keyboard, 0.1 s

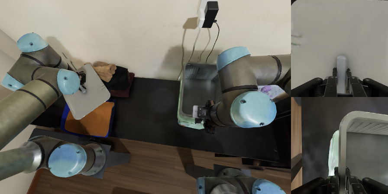R 214 575 154, 2 98 21, 14 -21 97, 13. L -400 586 340, 1 100 0, -78 1 -62, 18. Camera 835, -7 91 42, 100 8 0

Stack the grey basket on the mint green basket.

R> r1 z26 L> x18
